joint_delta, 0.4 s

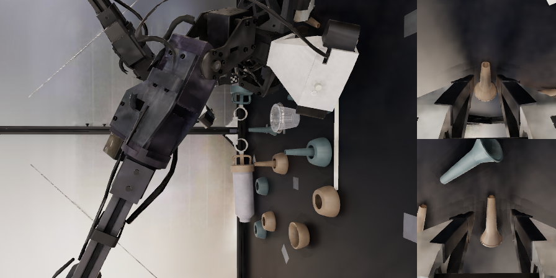R joints -35 26 8 -3 70 -7, 229 -150 21, -10 -22 -97, 90 -43 0, 32. L joints -5 48 -21 45 48 97, 58 -149 14, 50 -41 -77, 63 78 -1, 19. Camera -311 7 198, 99 2 -14, -14 0 -99

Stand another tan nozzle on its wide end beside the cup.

R502507514497489505501 L500500501503500499481
